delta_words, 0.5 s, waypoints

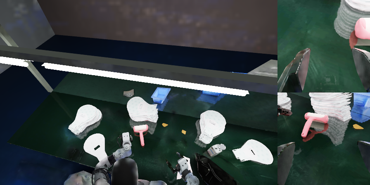R 192 925 229, -49 26 83, 87 6 50, 82. L -132 1024 408, -13 56 82, 99 3 14, 59. Camera 1107, -2 76 65, 100 3 0

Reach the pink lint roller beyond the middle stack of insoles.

L left 73 away 21 tipaway 2 cw 1 tipright 2 open 1
